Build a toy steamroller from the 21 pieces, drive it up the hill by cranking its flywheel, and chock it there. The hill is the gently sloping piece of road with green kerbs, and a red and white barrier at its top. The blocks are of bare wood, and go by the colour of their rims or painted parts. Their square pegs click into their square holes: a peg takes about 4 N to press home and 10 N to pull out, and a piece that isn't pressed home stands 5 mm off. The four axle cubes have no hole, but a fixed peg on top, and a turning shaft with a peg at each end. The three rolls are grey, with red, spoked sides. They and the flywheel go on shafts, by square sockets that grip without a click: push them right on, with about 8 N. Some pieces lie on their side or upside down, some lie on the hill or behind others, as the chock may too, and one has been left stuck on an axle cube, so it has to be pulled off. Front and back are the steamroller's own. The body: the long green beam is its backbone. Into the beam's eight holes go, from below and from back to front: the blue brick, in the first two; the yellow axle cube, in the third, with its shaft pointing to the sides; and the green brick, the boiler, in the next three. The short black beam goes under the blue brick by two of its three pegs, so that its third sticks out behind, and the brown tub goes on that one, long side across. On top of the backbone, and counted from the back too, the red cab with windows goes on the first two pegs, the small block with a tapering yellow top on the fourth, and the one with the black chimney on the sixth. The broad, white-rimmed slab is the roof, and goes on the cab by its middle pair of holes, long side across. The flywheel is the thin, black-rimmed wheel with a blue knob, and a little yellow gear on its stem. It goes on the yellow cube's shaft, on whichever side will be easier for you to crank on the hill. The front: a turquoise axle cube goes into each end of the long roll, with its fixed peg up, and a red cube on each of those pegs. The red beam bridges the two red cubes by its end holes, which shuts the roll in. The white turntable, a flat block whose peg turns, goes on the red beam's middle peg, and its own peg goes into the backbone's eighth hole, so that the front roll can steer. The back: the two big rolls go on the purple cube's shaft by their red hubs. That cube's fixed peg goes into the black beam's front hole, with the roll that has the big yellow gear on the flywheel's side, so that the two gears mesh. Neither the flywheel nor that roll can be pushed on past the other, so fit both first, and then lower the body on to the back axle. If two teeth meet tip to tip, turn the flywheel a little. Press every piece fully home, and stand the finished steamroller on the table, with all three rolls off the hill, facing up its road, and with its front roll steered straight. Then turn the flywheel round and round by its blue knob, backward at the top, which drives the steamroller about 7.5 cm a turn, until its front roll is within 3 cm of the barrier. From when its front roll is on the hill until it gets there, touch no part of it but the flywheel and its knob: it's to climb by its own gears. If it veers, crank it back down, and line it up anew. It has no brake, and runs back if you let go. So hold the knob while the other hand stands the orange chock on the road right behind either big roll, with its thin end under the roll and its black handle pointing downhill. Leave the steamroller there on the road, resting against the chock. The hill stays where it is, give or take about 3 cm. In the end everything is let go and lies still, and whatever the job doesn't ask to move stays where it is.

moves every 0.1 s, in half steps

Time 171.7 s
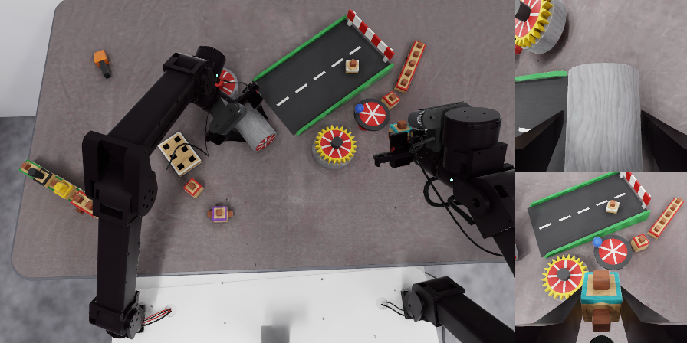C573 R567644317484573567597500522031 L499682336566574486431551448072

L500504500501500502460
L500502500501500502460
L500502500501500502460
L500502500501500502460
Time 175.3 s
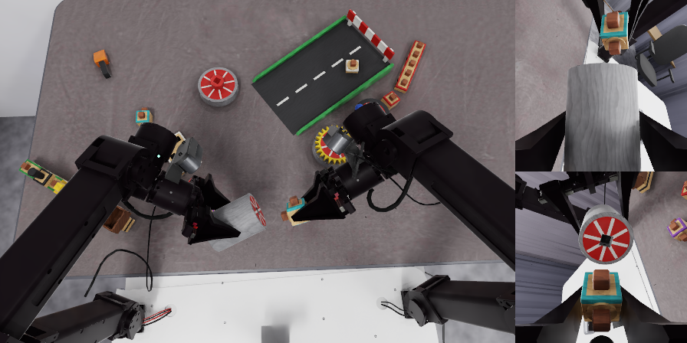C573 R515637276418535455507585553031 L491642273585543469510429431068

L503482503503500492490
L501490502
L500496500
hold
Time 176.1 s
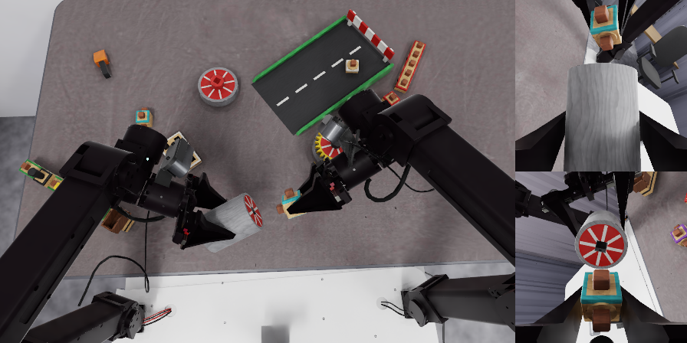C573 R512631279420537453509585552031 L489638272587541474507435424068

R472464511492494469490 L484492492529502501490
R472486501491496473490 L500494500519502503490
R474508493492498481490 L516496507508500503490
R485516495495500487490 L515500509
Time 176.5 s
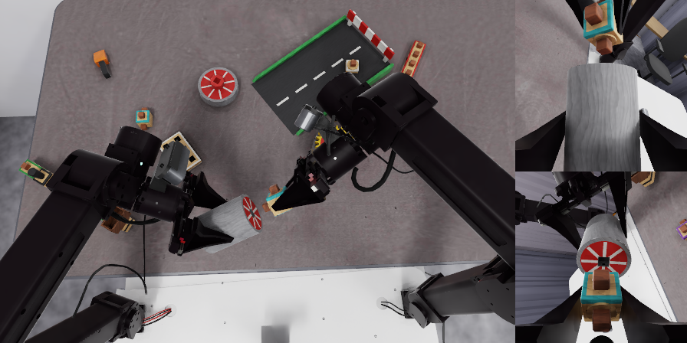C573 R507627278427544448516586549031 L489636272587543477506443418068

R493512503499502492490 L505502507
R500508504 L500504504
R500508504 L499506503
R499508503 L499506503
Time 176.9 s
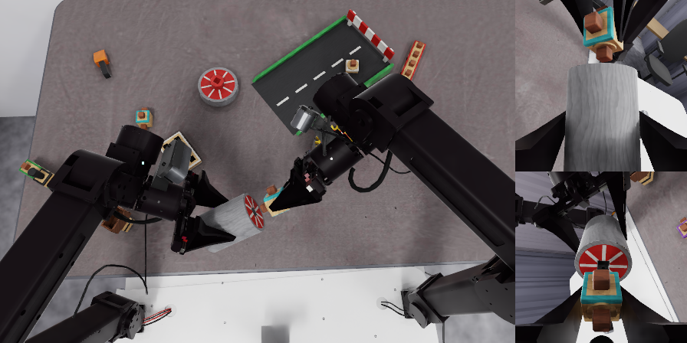C573 R506628278427544448518586548031 L490636272587543477506443418068

R501508502 L500506504
R501506502 L499504503
R500504500
hold
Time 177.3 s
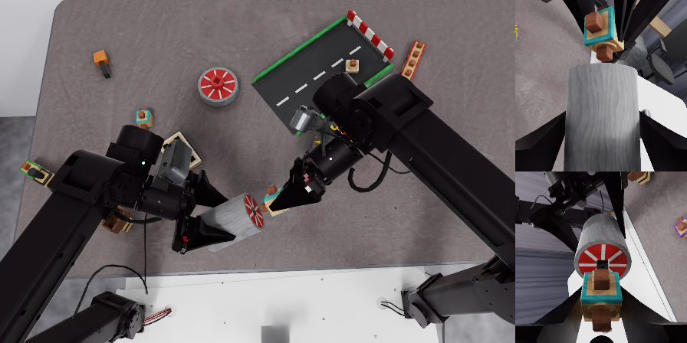C573 R506629278427546449519585548031 L490637272587544478508443418068

hold
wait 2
R494504500500498500490
R489506500
R485508500501496502490
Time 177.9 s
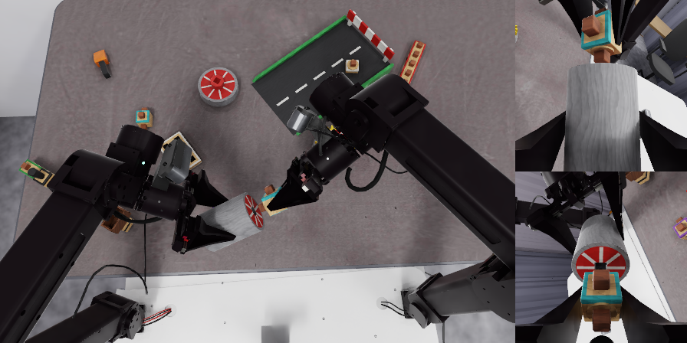C573 R505629278428546448519585549031 L490637272587544478508443418068

R488504498
R493502499
R496500500
R496500500
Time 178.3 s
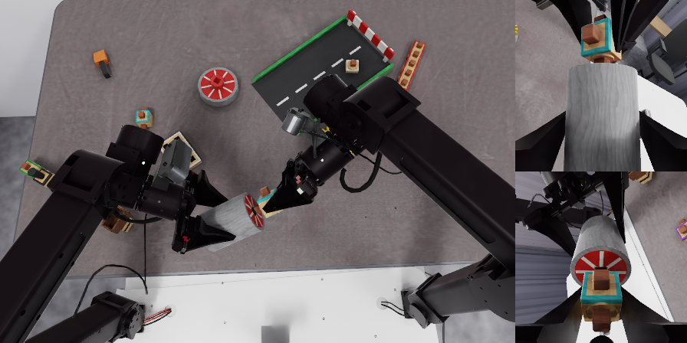C573 R504630278428546447518585549031 L490637272587544478508443418068

R493500499
R493502499
R493502499
R496500500
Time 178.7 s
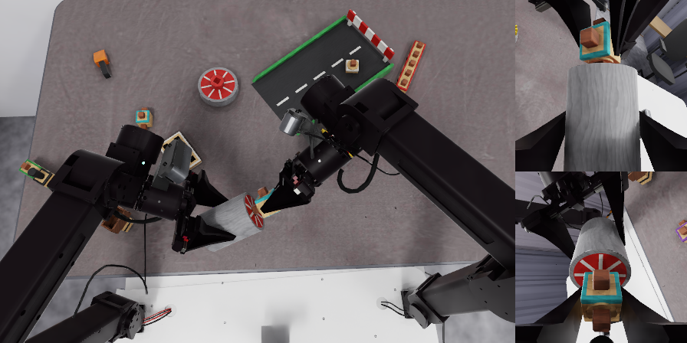C573 R503631278428546447518585549031 L490637272587544478508443418068

R497500499
hold
hold
hold
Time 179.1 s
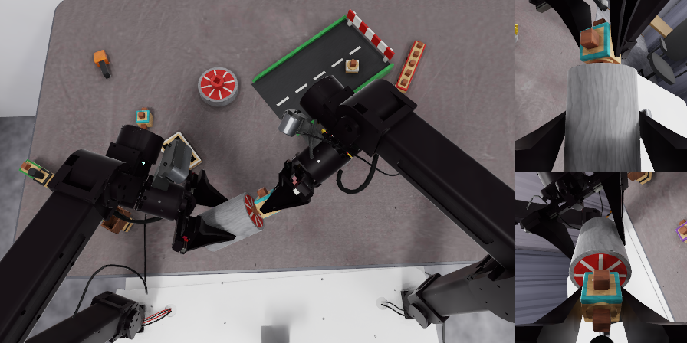C573 R502631278428546447519585549031 L490637272587545478508443418068

hold
R492498497501498502490 L503496501503502497490
R484498493502498506490 L506492504504502494490
R477498492501496508490 L510486504505502491490
R473496492502496510490 L513482506508504488490
R475490493501496513490 L515478505509504485490
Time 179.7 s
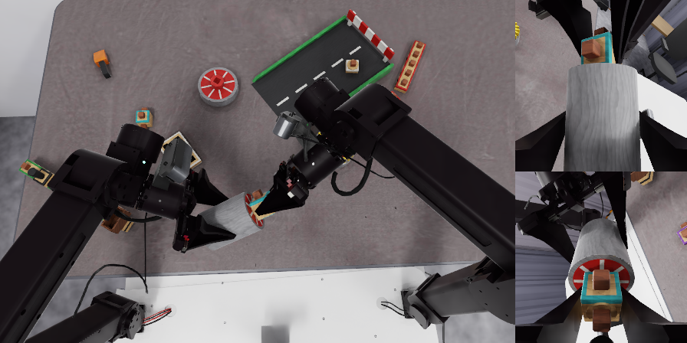C573 R500632277428546448518585550031 L490637273586545478508445417068

R477488492502494514490 L517474504508504484490
R479486491502494514490 L517472504508506482490
R478486489502492514490 L519472503505506481490
R484488492500494511490 L515476500504504483490
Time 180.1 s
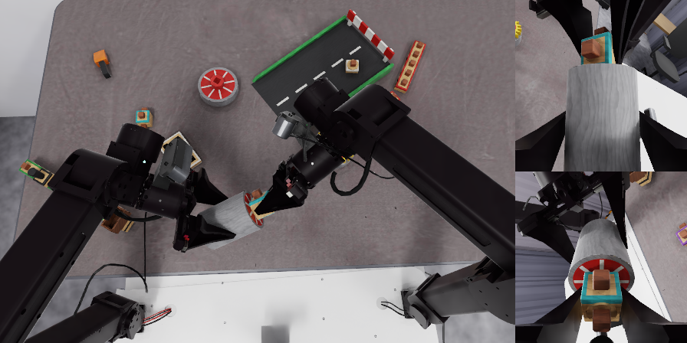C573 R500632277428546448518585550031 L490637273586546479509446417068

R488490492499496509490 L510480498501502487490
R493492492499498507490 L507486497500502489490
R496494495500498504490 L507488497499502492490
R498496496498498501490 L505490496498502494490
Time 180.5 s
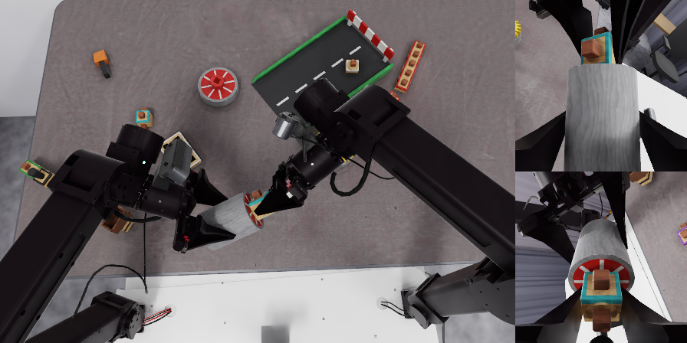C573 R500632277428546448518585550031 L489637273586546479509445417068

R503496497497500499490 L500494496497500497490
L500496496
L501498497
hold
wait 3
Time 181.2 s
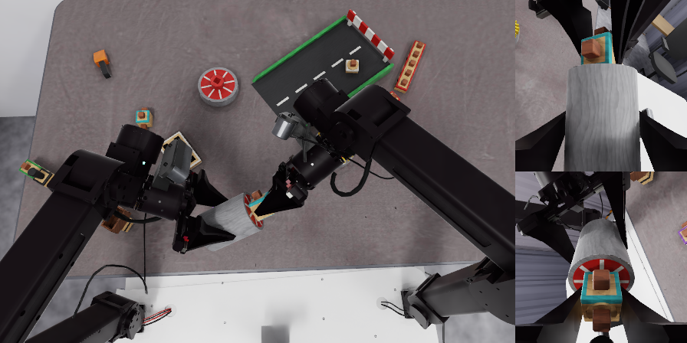C573 R500632277428546447518585549031 L490637273586545478508444417068

hold
hold
hold
L500498500499500498524
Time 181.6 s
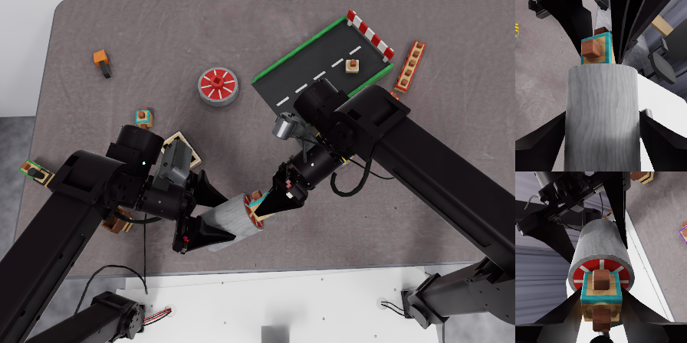C573 R500632277429546447518585549031 L490637272587545478508444418069

L500498500499500498524
L500498500500500500521
L498506501502500504505
L498506501
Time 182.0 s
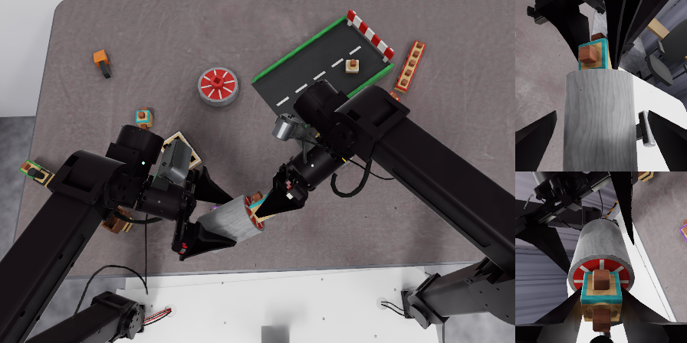C573 R501632276429546447519585548031 L490636272588543477507443418091

L496506502
L496506502
hold
hold
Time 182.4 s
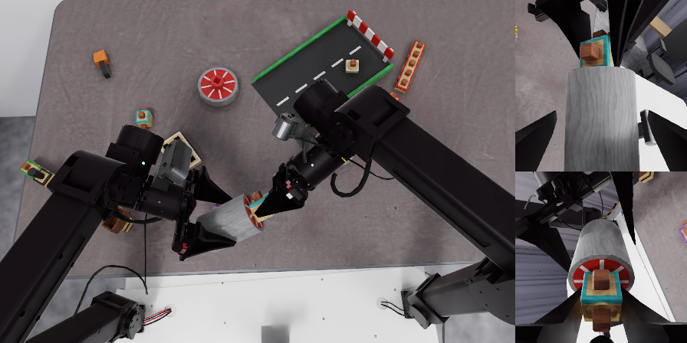C573 R500632276429546447518585549031 L490636272587544478507444418091

hold
hold
R523486504507506497490
R544472508515512494490
R571462510523520487490
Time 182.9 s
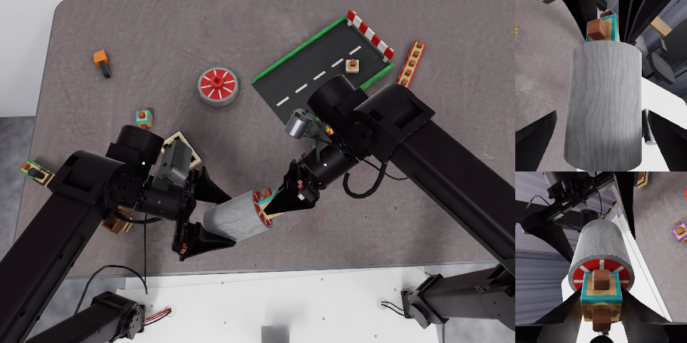C573 R506628277427550454522581554031 L490637272587544478507444418091

R585464508525526481490
R595474507527530476490 L495520519503494507500
R597482506527532476490 L490540539508488514500
R594494509528536473490 L482562563513478521463
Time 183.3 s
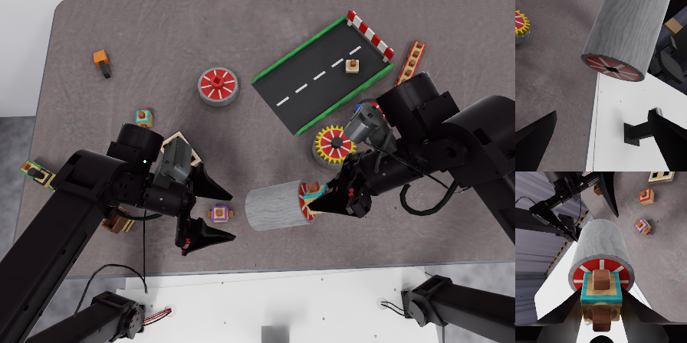C573 R523621278427565479541566563031 L488642276585550483514447416084

R593500512528538473490 L477572576516472524463
R591506517530538473490 L470572586517466526476
R591512521530540473490 L465568590516464524494
R587516529530540473490 L461560589517462521500
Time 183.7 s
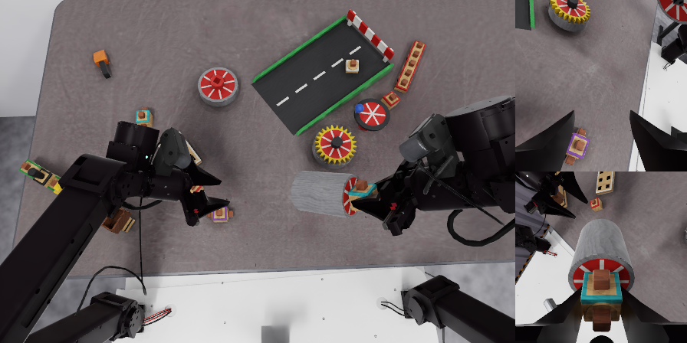C573 R540621280437577509565546561031 L482655291577564505539459417055

R586516536533542474490 L456556589517460521500
R582514547533544476490 L452548589519458520500
R579512552533544476490 L447546588518456518500
R579512561533544476490 L442538586519454516500
